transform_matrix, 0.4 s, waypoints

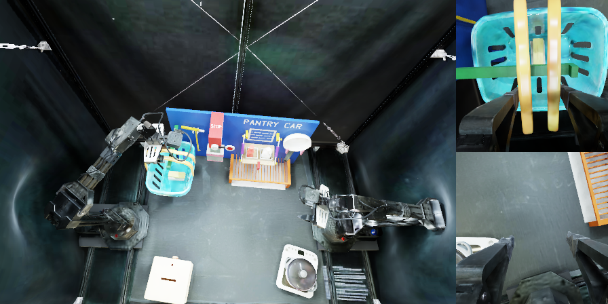R 34 -260 244, 14 55 -83, 97 -26 -1, 60. L 214 274 309, -1 -26 -97, -100 7 -1, 45. Camera -231 66 1244, 45 -4 -89, 1 -100 5
right matrix: 0.216 0.966 0.140 0.034 0.798 -0.258 0.545 -0.260 0.563 -0.006 -0.827 0.244; gripper: 0.060
left matrix: -0.069 -0.998 -0.010 0.214 -0.963 0.069 -0.260 0.274 0.260 -0.008 -0.965 0.309; gripper: 0.045

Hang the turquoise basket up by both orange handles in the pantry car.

right matrix: 0.215 0.967 0.140 0.034 0.797 -0.256 0.546 -0.260 0.564 -0.006 -0.826 0.244
left matrix: -0.078 -0.997 0.002 0.218 -0.959 0.075 -0.272 0.273 0.271 -0.023 -0.962 0.304; gripper: 0.000
